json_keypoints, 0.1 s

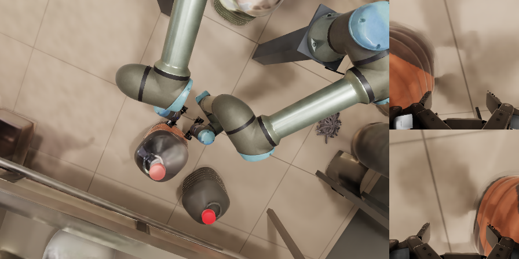R -575 -83 110, -14 20 -97, -97 19 17, 87. L -549 -5 144, -18 -38 -91, 96 -26 -8, 87. Camera -314 85 1531, -18 -14 -97, 43 -90 5
{"right": {"points": [-558.3, -107.6, 226.4, -522.6, -93.4, 100.6, -626.5, -73.2, 119.4]}, "left": {"points": [-526.7, 40.8, 252.7, -497.3, -19.3, 139.6, -600.2, 8.9, 148.5]}}

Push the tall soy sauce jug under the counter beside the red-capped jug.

{"right": {"points": [-563.7, -107.8, 225.0, -527.9, -93.4, 99.3, -631.8, -73.0, 118.0]}, "left": {"points": [-531.3, 41.3, 251.9, -503.2, -19.9, 139.1, -605.8, 9.0, 148.6]}}
